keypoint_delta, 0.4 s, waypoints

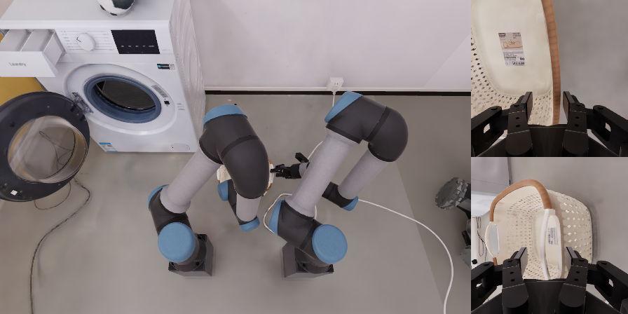R 196 1200 567, -74 63 23, 63 77 -8, 47. L 10 1208 478, -21 96 20, -12 17 -98, 38. Camera 1373, -1 87 48, 100 1 0

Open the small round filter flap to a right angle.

R526478492503504500498497501 L507468491500498505499500496
